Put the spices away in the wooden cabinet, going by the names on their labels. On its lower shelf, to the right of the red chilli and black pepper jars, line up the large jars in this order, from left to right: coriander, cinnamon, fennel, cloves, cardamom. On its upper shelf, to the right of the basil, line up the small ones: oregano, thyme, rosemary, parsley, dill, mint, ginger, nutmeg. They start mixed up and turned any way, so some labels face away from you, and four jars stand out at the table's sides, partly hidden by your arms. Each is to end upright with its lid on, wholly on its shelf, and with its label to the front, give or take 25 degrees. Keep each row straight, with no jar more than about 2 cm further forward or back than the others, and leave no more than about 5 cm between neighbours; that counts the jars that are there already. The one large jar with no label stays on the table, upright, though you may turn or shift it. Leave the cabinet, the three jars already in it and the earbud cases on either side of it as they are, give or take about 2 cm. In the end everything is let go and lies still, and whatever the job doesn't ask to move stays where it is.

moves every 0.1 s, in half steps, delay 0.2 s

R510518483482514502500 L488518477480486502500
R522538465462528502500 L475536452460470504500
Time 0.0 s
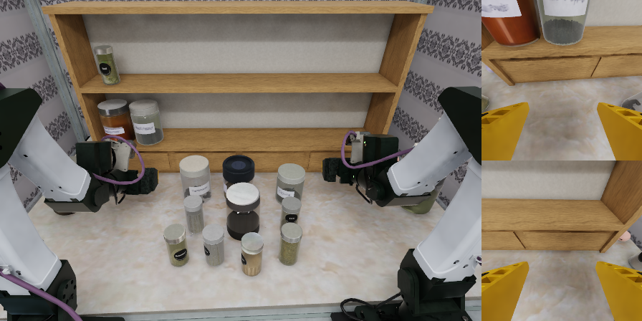C534 R574611406502540592600497499093 L429616401508546588600499492093

R523524455454538503500 L473520433452460505500
R513490456458542502500 L476494428452454505500
R502466462462542502500 L483466435460452502500
R500468460462544502500 L486454441462450500500
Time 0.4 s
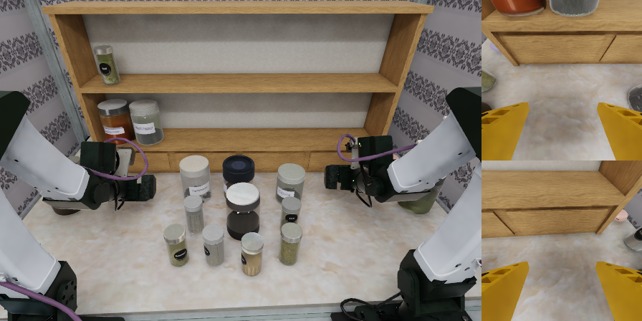C534 R577617401509554584600496491093 L427621395500559581600501500093

R501480452456544505500 L491468437455450497500
R500484444454544507500 L495482430449448497500
R498478440455546509500 L503480429447448494500
R493474438453548511500 L508474429447446492500
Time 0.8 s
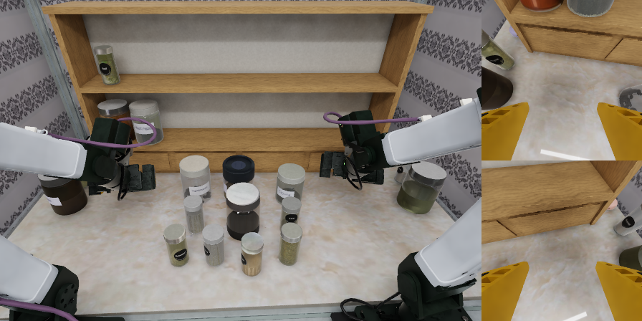C534 R573611398521569569596496474093 L429613388484573566598502521093

R489476433447550514500 L515468434444442488500
R488478425441552514500 L521464435442440486500
R481474416436554521500 L532458442440438480500
R472470408433556527500 L542456445437438477500
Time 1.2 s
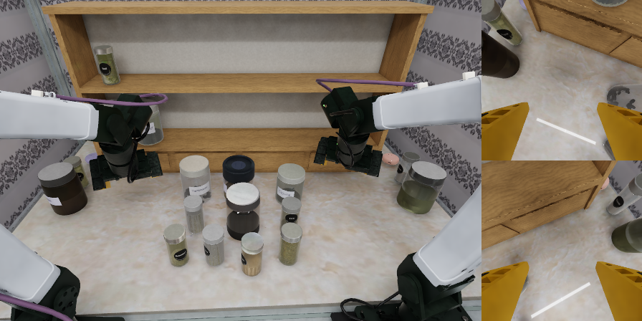C534 R569604395527582550590498456093 L434606383478587545591501542093

R460462410432560537500 L553454454439440470500
R452454413430564544500 L562454457440442466500
R454452430438558545500 L561454465446446464500
R458454446448552544500 L558454476452450465500
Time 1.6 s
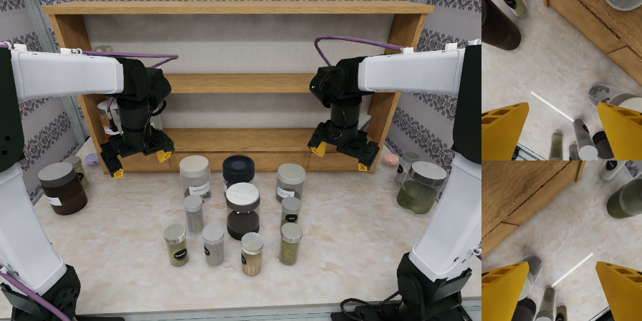C534 R563598391521595523577499436093 L442598385483596521576500565093

R484472465463538530500 L539470490465466474500
R502486480476526517500 L520484502476478484500
R508496479481514506500 L501496492481486494500
R506498479484508502500 L494500485484490498500
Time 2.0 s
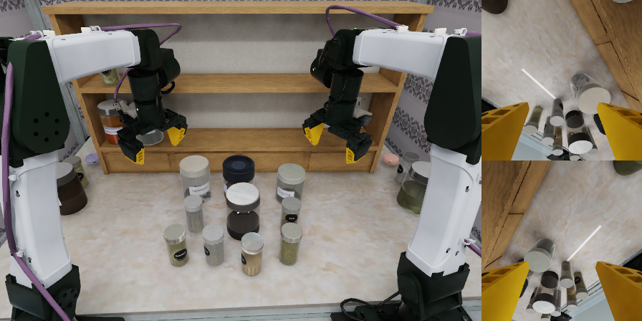C534 R557591389503600505561503421093 L452591389498600507563496578093

R506496479486506499500 L493498477484494500500
R506496479488506499500 L493498477484496500500
R506496479488506499500 L494498479486496499500
R506496479488506499500 L494498481486496501500
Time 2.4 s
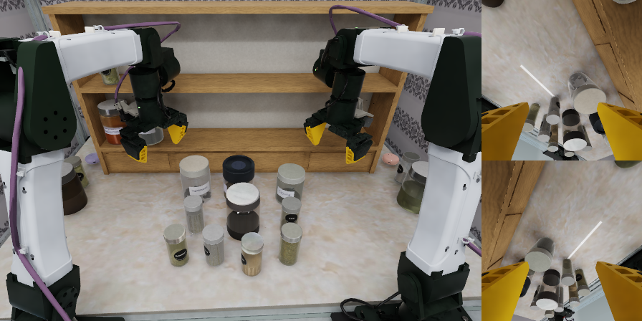C534 R557592389501600503559502419093 L452591390499600505560496580093

R506496481490504499500 L494500481488496501500
R506498485492502499500 L496500484490498501500
R505500489494502499500 L497500486494498501500
R501500494 L497500494
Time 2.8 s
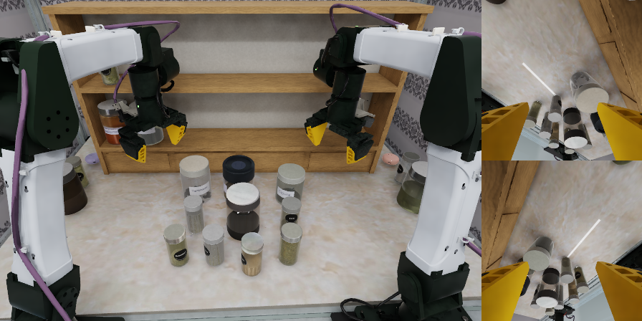C534 R557591388501600500558499418093 L452591389499600501559499581093

hold
hold
hold
hold
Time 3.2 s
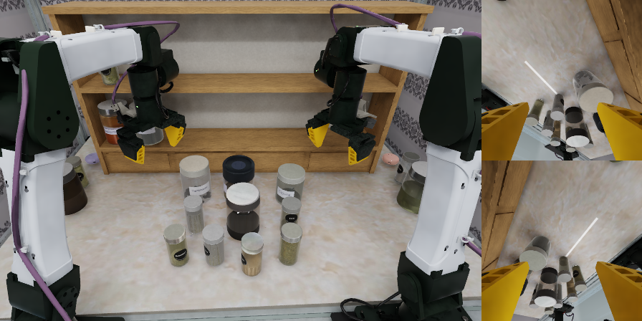C534 R558591387502600498557497418093 L452591387499600499558502581093

L527494487504526500473
L554488474506552499473
L597492449504582500486
L631496428502604500500
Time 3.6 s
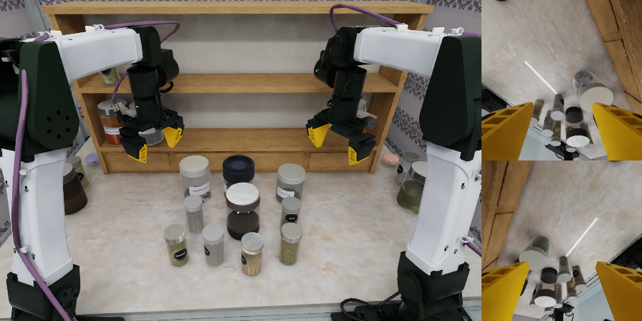C534 R558591387502600497557497418093 L453591387499600499561502579073

L646492412502614500500
L643488408502614500500
L635488407502612500500
L633488409502612500500
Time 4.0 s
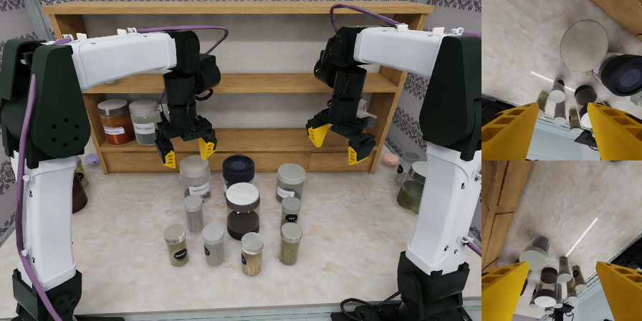C534 R558591387502600497557497418093 L475591376499600498591502540066

L640498417502612500500
L647508422502614500500
L652534432506606497500
L650554438509598493500
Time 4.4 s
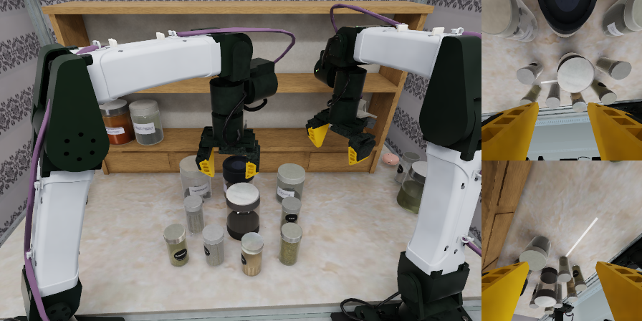C534 R558591387502600497557497418093 L499589361501600500599499485066

L625572444508580495500
L610576458507566491500
L575564470506546495500
L549550473502530500500
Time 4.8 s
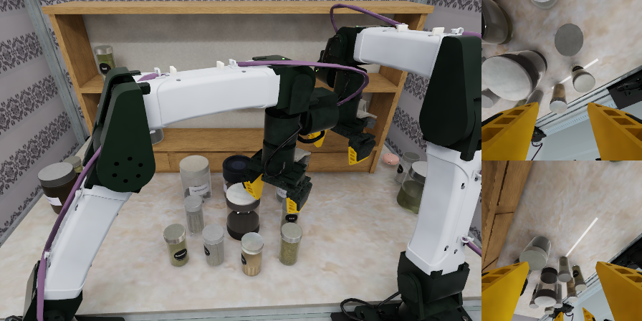C534 R558591387502600497557497418093 L519599349499600498581500442066

L531528487504518500500
L525514493504512496500
L522504500505510493500
L520500502505510493500
